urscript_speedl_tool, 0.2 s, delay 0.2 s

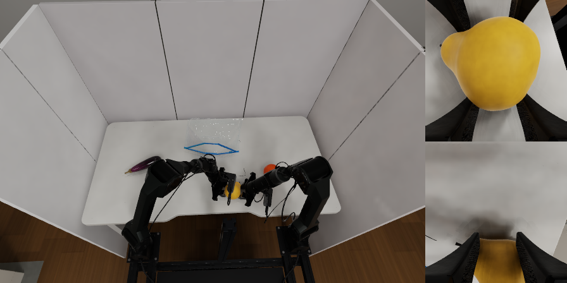R 147 1033 420, -46 88 10, -25 -2 -97, 44. L 62 1035 431, 37 92 -11, -25 -2 -97, 44. Camera 1056, 0 82 57, 100 -1 0

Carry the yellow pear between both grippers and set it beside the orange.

speedl(in_tool([0.012, -0.014, -0.112, -0.03, 0.03, -0.16]), a=5) # right
rq_move(143) # right
speedl(in_tool([0.100, -0.010, -0.055, 0.04, 0.00, -0.10]), a=5) # left
rq_move(142) # left
